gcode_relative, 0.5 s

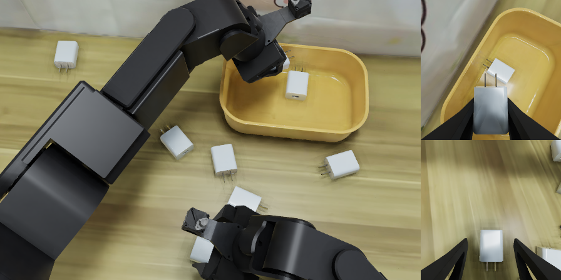R 270 -3 59, 15 61 -78, 97 -24 0, 57. L 572 -79 95, 25 -46 -85, -88 -47 0, 36. Camera 124 -21 763, 41 4 -91, 9 -100 0

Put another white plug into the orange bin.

T1 G91 G1 X-2.6 Y-3.3 Z-40.7 A-7.4 B1.7 C-0.1 S57.8
T2 G91 G1 X6.4 Y10.5 Z-36.7 A9.5 B5.3 C0.5 S20.7
